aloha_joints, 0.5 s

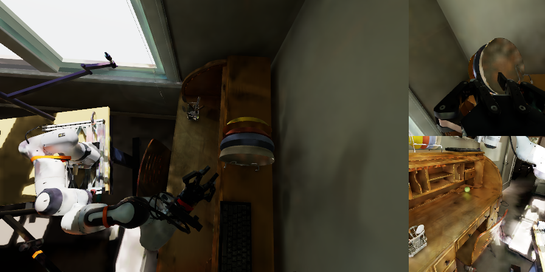R joints 101 -84 -77 -78 -1 141 129, 771 -262 575, 75 65 15, 63 -62 -46, 38. Camera 739 -320 1270, 3 28 -96, 99 -13 0
[1.769, -1.472, -1.335, -1.368, -0.014, 2.459, 2.245, 0.45]

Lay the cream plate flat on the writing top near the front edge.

[1.910, -1.413, -1.358, -1.272, -0.008, 2.544, 2.255, 0.45]
